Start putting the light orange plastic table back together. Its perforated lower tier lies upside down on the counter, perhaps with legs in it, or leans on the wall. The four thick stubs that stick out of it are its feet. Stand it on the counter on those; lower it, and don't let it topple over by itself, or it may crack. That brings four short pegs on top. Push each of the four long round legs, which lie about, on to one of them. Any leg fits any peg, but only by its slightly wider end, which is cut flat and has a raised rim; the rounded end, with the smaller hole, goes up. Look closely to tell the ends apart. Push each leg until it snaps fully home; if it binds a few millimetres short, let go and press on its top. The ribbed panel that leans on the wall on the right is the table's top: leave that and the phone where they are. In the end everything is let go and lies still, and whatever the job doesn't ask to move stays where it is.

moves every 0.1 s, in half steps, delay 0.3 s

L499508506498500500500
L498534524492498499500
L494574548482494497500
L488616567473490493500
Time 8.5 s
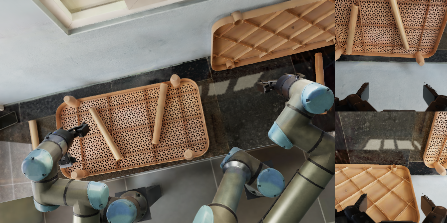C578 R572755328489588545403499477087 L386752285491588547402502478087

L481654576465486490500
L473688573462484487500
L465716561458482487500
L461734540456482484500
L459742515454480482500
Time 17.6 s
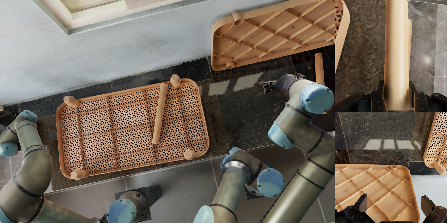C578 R572755328489588545403499477087 L268868266509596475406500467040

L471514469
L493504491
hold
hold
hold
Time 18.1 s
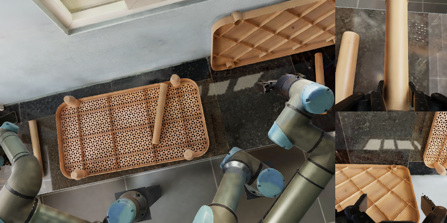C578 R572755328489588545403499477087 L248875248508596473404500472040

L500510500
L500516500
L500520500
L500518500
L500518500
L502516498
L500514498
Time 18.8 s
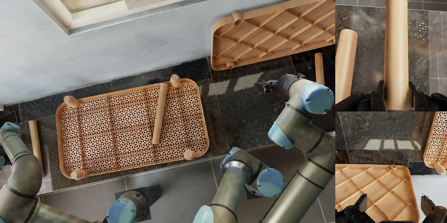C578 R572755328489588545403499477087 L247878248508596473404500472040

L500512498
L500512498
L500510500
L500508500
L500508500
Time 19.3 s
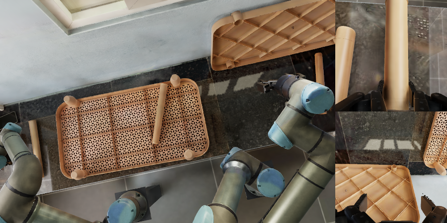C578 R572755328489588545403499477087 L247881248508596473404501472040

L500508500
L500508500
L500506500
L500506500
L500506500
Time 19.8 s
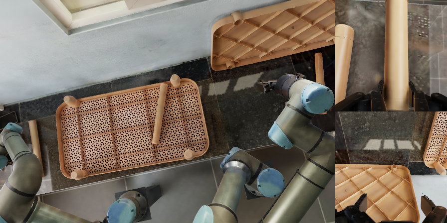C578 R572755328489588545403499477087 L247882248508596473404501472040

L502506500
L502506500
L502506500
L502508498
L502508498
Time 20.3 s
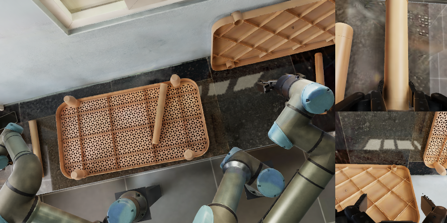C578 R572755328489588545403499477087 L247883248508596473404500472040

L502508500
L502506500
L500504500
hold
hold
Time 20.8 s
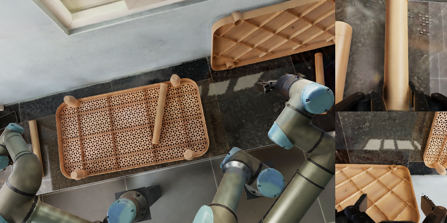C578 R572755328489588545403499477087 L247885248508596473404500472040

L500502500498500500522
L500502500498500500522
L499490504500498500540
L499478508500500500540
L498468510500500500529
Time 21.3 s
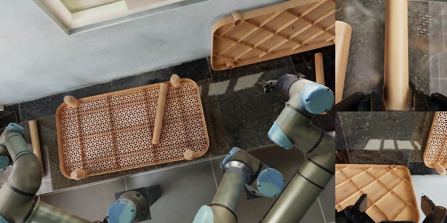C578 R572755328489588545403499477087 L247885248508596472404500472043

L496464511500500500517
L496464511502500500506
L496464511
L496464511
L496466511
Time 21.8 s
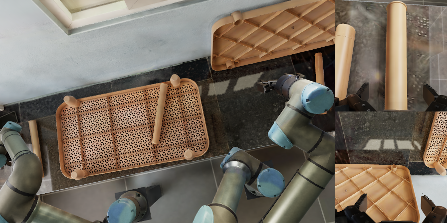C578 R572755328489588545403499477087 L247880249509596472404501472087

L499478508
L499488504
L500494502
L500496502
L500496502
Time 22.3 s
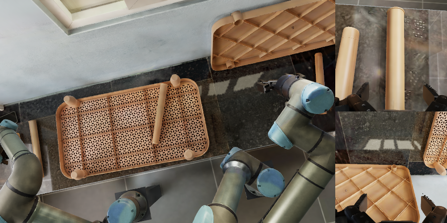C578 R572755328489588545403499477087 L246874251509596473404501472087

L500496502
L500496502
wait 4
R497502504500496498500
R491510515499486496500
R480524531496472489500
R468540547495456483500
R451554561494442477500
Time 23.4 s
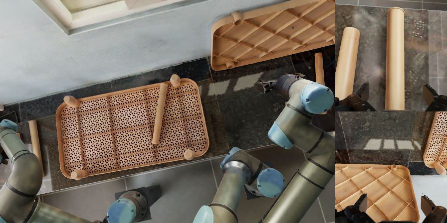C578 R571755328489589545403500475087 L246874251509596473404501472087

R431570571495428473500
R405588579493418468500
R379602579496408467500
R350618572496402463500
R325634559498396463500
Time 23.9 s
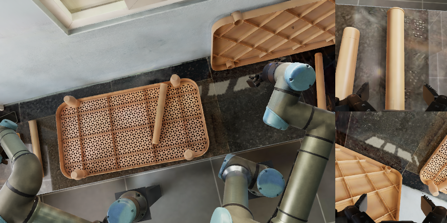C578 R561767341486592536423513438087 L246874251509596473404501472087

R301648539499392461500
R287658514501388462500
R276666484503388462500
R276670455503390462500
R283670426504394464500
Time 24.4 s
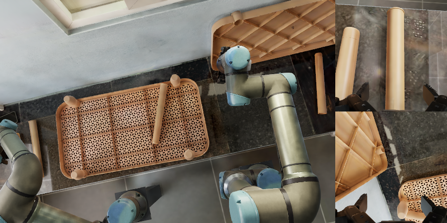C578 R517800354492597523508523403087 L246874251509596473404501472087

R301664405504398466500
R324656389505406470500
R352642381505416472500
R380622386506428477500
R410602397506442479500
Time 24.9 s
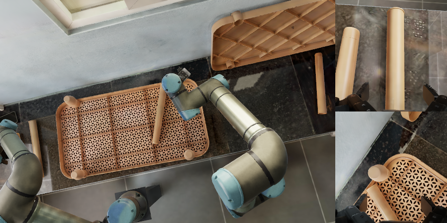C578 R469838338500597522582512445087 L246874251509596473404501472087

R437576420505456485500
R462546451502474490500
R483520481501488496500
R495506495
R500502500
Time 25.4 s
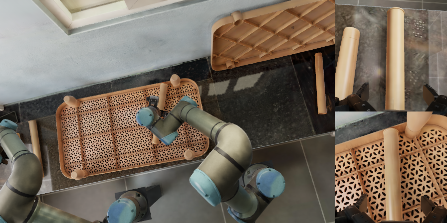C578 R449860316504596527599500486087 L246874251509596473404501472087

hold
hold
hold
R506512503500500500482
R507522505500500500482
R511530508500500500484
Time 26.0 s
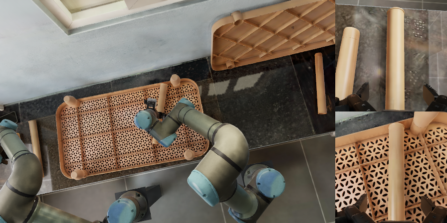C578 R449860316504596527599500487087 L246874251509596473404501472087

R510532510
R510532510
R509526508
R505526507
R503528509
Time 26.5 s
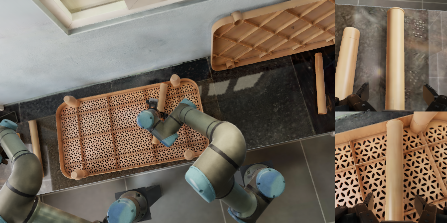C578 R451867318504596528599500487069 L246874251509596473404501472087

R502532511
R500530510
R500530510
R500528510
R501524508
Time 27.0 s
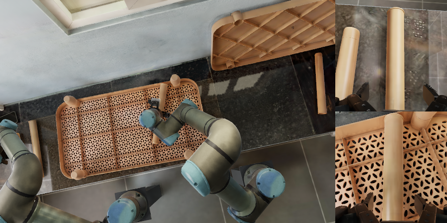C578 R451872319504596528599500487069 L246874251509596473404501472087

R501520506
R499512504500500500460
R499504504500500500460
R498500502500500500460
R500500502500500500460
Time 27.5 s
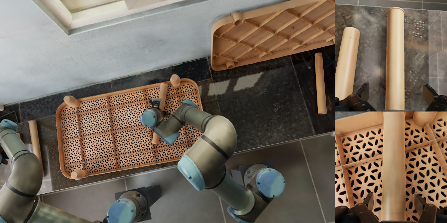C578 R452878321504596527599500487069 L246874251509596473404501472087

R500500502500500500460
R500500500500500500460
R500500500500500500460
hold
hold
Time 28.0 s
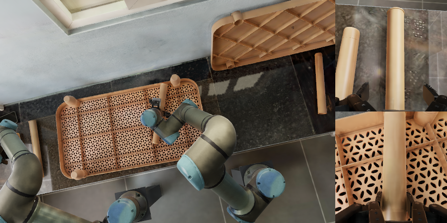C578 R451878321504596528599500487041 L246874251509596473404501472087

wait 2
R500488500
R500476500
R500466502
R500464502
R500464502
R500462502
R498462502
R498464502
